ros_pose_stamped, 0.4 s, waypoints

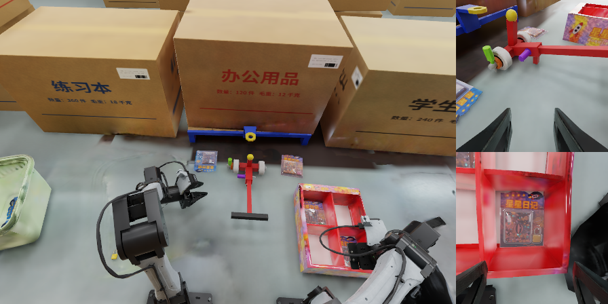R 142 -358 141, 27 -18 -95, 0 -98 18, 88. L 362 169 94, 42 -84 -35, -89 -45 0, 44. Camera -57 55 863, 62 2 -79, 5 -100 1
right_pose: {position: {x: 0.1422, y: -0.3580, z: 0.1408}, orientation: {x: 0.986, y: 0.013, z: 0.136, w: 0.091}}
right_gripper: {position: 0.0884}
left_pose: {position: {x: 0.3623, y: 0.1692, z: 0.0944}, orientation: {x: 0.699, y: -0.432, z: 0.485, w: 0.301}}
left_gripper: {position: 0.0437}

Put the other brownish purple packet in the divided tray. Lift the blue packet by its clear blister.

right_pose: {position: {x: 0.1446, y: -0.3620, z: 0.1471}, orientation: {x: 0.984, y: 0.018, z: 0.146, w: 0.104}}
right_gripper: {position: 0.0873}
left_pose: {position: {x: 0.3631, y: 0.1687, z: 0.0948}, orientation: {x: 0.696, y: -0.432, z: 0.488, w: 0.301}}
left_gripper: {position: 0.0446}
